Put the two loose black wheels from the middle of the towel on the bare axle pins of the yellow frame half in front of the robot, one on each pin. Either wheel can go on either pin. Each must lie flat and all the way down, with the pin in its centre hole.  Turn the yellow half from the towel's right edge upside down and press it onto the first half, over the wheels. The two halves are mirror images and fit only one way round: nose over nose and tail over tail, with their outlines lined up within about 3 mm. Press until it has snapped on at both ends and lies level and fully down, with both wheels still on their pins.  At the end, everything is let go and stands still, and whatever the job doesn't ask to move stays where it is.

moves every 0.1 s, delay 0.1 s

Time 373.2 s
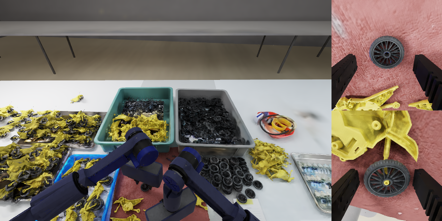C539 R505661295501600499588500547047e579615259 L480657327501600501594499465051e416606270 E500539

R502475506500495501500
R507475510500490500500
R514485522500476500500
R520496533500464500500
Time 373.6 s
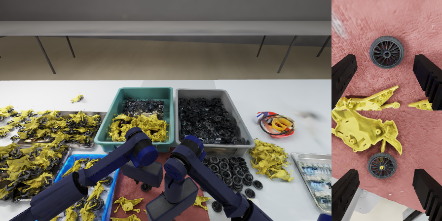C539 R507651298500600499580501559047e580610263 L480657327501600501594499465051e416606270 E500539

R524499538501462500500
R523497538501461500500
R519500532500468499500
R516503526500475499500
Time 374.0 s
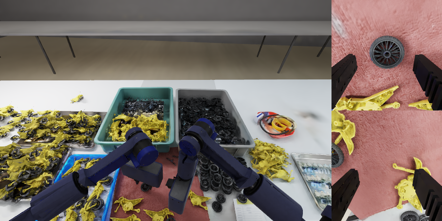C539 R516650313500600500535500594047e589602272 L480657327501600501594499465051e416606270 E500539

R509509513500486500500
R504514504500497500500
R501509500
R500502500
